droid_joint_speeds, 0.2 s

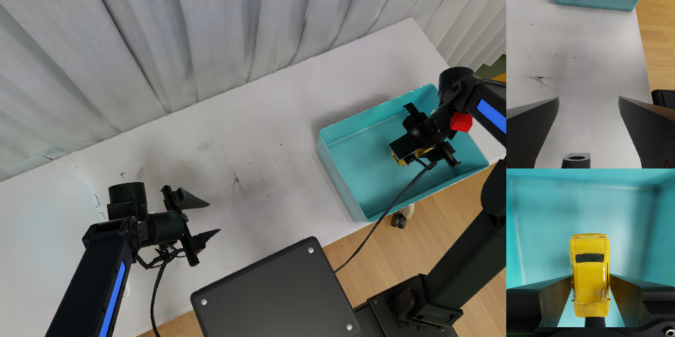R joints -37 124 81 -51 0 -130, 298 -476 88, -4 1 -100, -100 -6 4, 44. L joints -14 112 66 -35 48 -110, 325 42 146, -5 -74 -67, -99 -2 10, 59. Camera 186 7 844, 28 -12 -95, -40 -92 0

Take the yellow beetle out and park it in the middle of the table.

[0.29, -0.33, 0.22, -0.58, -0.02, 0.71, 1.00, 0.00, 0.00, 0.00, 0.00, 0.00, 0.00, 0.29]
